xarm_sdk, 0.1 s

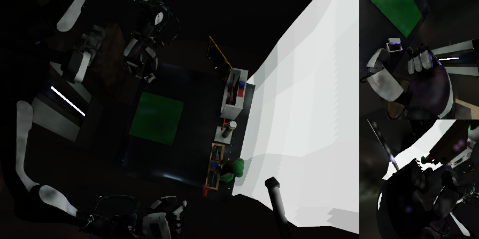R 529 -290 184, 34 87 -35, -76 3 -65, 26, tips 19 98 73, 20 47 77, 16 74 8, 35 72 0, 51 73 -14. L 254 195 38, 44 -36 -82, -65 -76 -1, 53, tips 32 -108 71, 30 -30 73, 21 -72 11, 36 -69 -3, 50 -67 -14. Camera 531 -268 1162, -7 25 -97, 97 26 0
right.set_servo_cartesian([528.8, -289.9, 183.7, -118.4, 42.0, -41.1])
right.set_gripper_position(235)
right.move_thumb(18.7, 98.4, 73.0)
right.move_index(20.1, 46.7, 77.1)
right.move_middle(15.9, 74.3, 8.5)
right.move_ring(35.2, 72.4, -0.4)
right.move_little(51.5, 73.1, -14.2)
left.set_servo_cartesian([253.5, 194.6, 37.6, -179.4, -34.6, -40.9])
left.set_gripper_position(470)
left.move_thumb(32.0, -108.4, 71.0)
left.move_index(29.7, -29.5, 72.7)
left.move_middle(20.5, -71.8, 11.5)
left.move_ring(35.6, -69.5, -3.0)
left.move_little(50.1, -67.5, -14.4)

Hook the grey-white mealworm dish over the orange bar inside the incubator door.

right.set_servo_cartesian([528.8, -289.9, 183.9, -118.4, 42.0, -41.1])
right.set_gripper_position(291)
right.move_thumb(18.8, 97.6, 72.9)
right.move_index(20.1, 47.4, 76.9)
right.move_little(51.5, 73.1, -14.1)
left.set_servo_cartesian([258.1, 188.4, 27.9, -179.2, -34.9, -41.1])
left.set_gripper_position(522)
left.move_thumb(32.1, -107.5, 70.9)
left.move_index(29.8, -30.3, 72.6)
left.move_little(50.0, -67.5, -14.5)
